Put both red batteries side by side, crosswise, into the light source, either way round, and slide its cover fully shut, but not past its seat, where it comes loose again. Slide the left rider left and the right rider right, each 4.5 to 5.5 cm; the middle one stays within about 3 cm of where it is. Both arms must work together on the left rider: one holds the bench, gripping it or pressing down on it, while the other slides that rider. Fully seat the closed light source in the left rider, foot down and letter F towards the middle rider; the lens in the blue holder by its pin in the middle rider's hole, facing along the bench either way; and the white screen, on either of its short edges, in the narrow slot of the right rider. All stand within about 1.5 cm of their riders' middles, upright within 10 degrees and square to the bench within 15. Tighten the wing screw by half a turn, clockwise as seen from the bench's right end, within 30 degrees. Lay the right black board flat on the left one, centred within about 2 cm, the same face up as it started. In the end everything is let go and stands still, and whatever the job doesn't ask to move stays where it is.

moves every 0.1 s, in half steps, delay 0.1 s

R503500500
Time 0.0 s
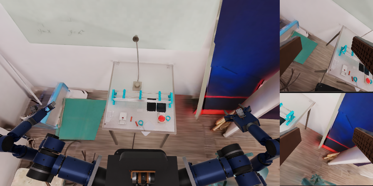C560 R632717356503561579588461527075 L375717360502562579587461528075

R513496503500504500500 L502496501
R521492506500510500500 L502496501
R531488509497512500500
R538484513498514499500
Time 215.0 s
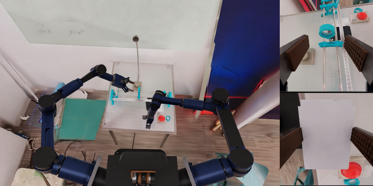C560 R519818369490600501518501598071 L492779429573568507494516401056

R503482518504544501500
R503482518504544501500
R503482518502542501500
R502482514502540501500
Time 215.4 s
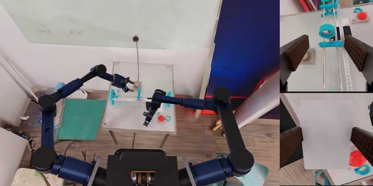C560 R519814373491599507550499587071 L492779429573568507494516401056

R503484515503540502500
R502484514505538504500
R502484514503534502500
R502486514502530504500
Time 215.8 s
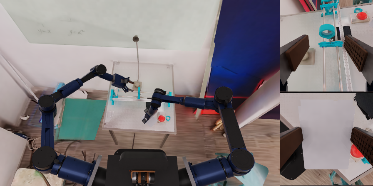C560 R520811376492599511573498568071 L492779429573568507494516401056

R501488511502528504500
R503488510503526502500
R501490508503522502500
R499492507502516501500
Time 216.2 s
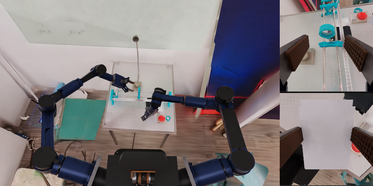C560 R520808378492599514586499551071 L492779429573568507494516401056

R501494506502512501500
R500498503500506503500
hold
hold
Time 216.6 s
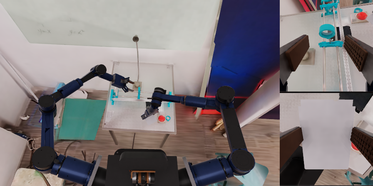C560 R521807379493598516589499545071 L492779429573568507494516401056

hold
hold
hold
L497498490500500500475
L496496476500500500475
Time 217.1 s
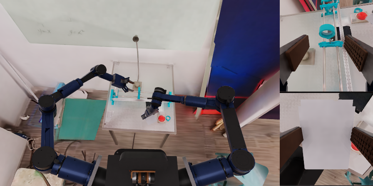C560 R521807380493598516589499545071 L493779428573568506494516401053

L495496471500500500483
L490496477
L493496474
L493496474
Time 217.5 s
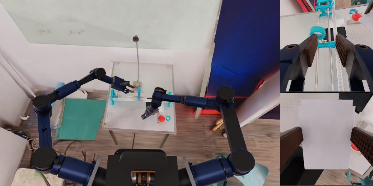C560 R521807380493598516589499545071 L492778422573568506494516401030

L493496474
L493496474
L494496475
L493496474
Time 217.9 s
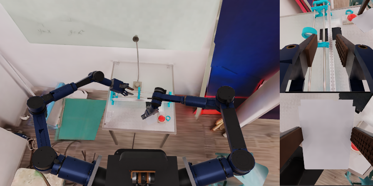C560 R521807380493598516589499545071 L491777416573568506494516401030

L493496474
L493496474
L493496474
L493496477
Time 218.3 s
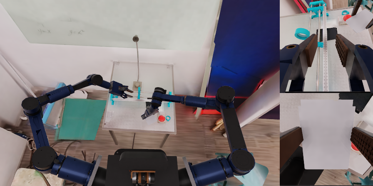C560 R521807380493598516589499545071 L489776410573568506494516401030

L493496477
L493496474
L493496474
L493496474
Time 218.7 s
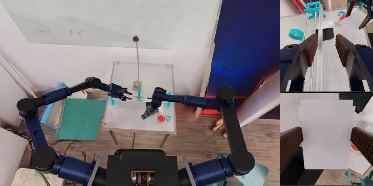C560 R521807380493598516589499545071 L488775405573568506494516401030

L493496474
L493496474
L494496475
L494496475
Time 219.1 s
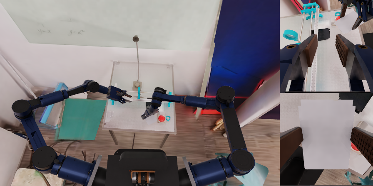C560 R521807380493598516589499545071 L487774399573568506494516401030

L493496474
L493496474
L493496474
L494496475
